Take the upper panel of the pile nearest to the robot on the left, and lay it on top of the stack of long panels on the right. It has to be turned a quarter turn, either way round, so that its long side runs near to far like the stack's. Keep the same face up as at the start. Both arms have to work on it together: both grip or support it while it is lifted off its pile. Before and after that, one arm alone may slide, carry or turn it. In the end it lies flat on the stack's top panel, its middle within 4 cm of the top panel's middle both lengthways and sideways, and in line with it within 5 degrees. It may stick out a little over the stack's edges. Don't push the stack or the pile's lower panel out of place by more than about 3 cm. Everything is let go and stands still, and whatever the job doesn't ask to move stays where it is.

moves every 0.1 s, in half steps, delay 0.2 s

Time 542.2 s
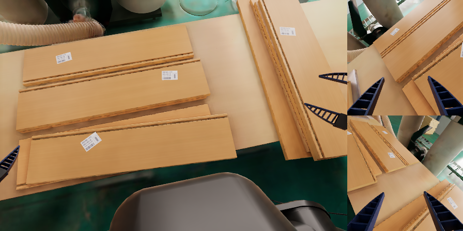C569 R585619311424538554537457582071e618611214 L377639288519551584582539458081e396632180

R419562432542474497488 L488516505514524533490
R419560434542474499492 L492518505514522533493
R416558438544478499489 L492520505514522533490
R414560440544480499493e436544449 L491522507514522533493e504510504
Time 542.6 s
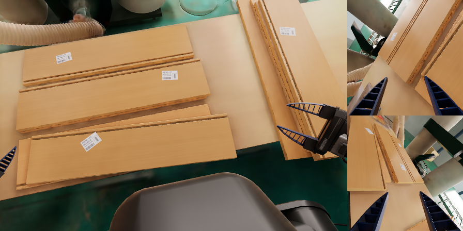C569 R568631298414523547518429568056e608625203 L374642289520549585560562450069e396633180

R412564437542482499491e438528447 L493524508514520531492e506510502
R415572434538484499494 L494528504514520533494
R414570436540486499493 L496528506514520533492
R414570440540490499500e427522463 L497530508514520533494
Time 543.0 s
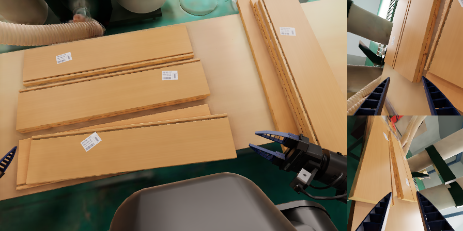C569 R551645285409511540507410542044e594635194 L373647290522546586532580449060e398636182

R418568444536492499495e441506464 L500530506514520531494
R424572442530492498500 L500532506512518529500
R433560451528494498500 L502526506510514525495
R443550462522498500500 L502524506509512521500
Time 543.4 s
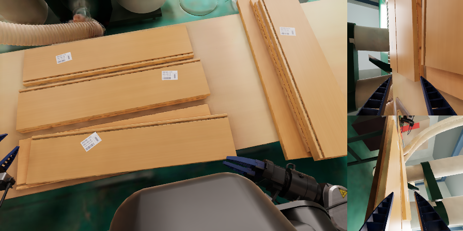C569 R534660273406504535501401513038e580640188 L372653291524543587502589455054e400641184

R462534475514500501500e497488486 L500518504507508515500
R475522484508500501500e523480490 L500512502504504506500e500498496
R489516485 L500506500e497492492
R496504494 L500504498
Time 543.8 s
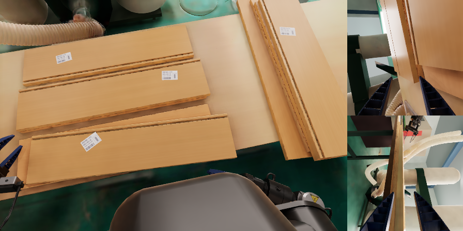C569 R526668267406500534500400500037e574641186 L373657292525541588489591460052e401643186

hold
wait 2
L502508502
L506516502
Re530484500 L512522503
